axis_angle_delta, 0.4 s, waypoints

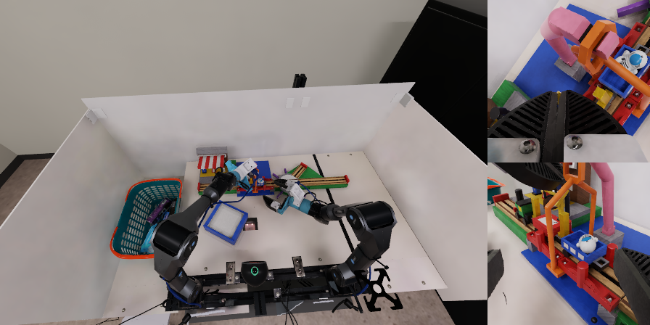R 357 -72 103, 63 75 -20, 77 -64 0, 89. L 439 45 136, 61 -36 -70, -75 -56 -36, 0. Camera -68 77 866, 62 -3 -79, -7 -100 -1

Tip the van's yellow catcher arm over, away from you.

right position: 0.0 0.0 0.0; gripper: 9.0
left position: 1.7 -0.2 -1.0; rotation: -0.59 0.59 0.55 0.8
